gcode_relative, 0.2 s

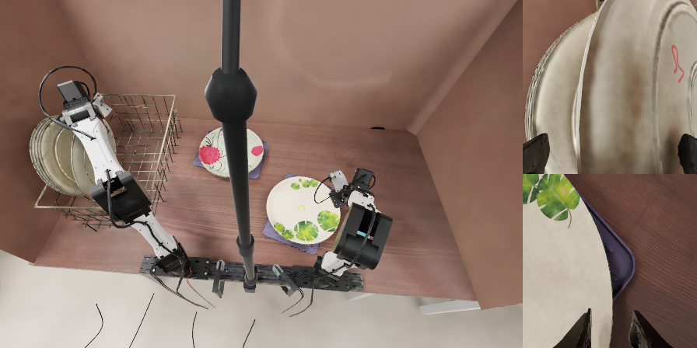R 330 -321 67, 53 10 -84, 46 -87 19, 21. L 350 602 333, 31 69 -66, -11 -66 -74, 81. Camera -180 -30 964, 54 2 -84, 8 -100 2

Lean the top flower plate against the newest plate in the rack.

T1 G91 G1 X0.0 Y0.0 Z0.0 A0.0 B0.0 C0.0 S20.3
T2 G91 G1 X0.1 Y19.7 Z6.6 A4.3 B0.2 C-1.9 S90.1
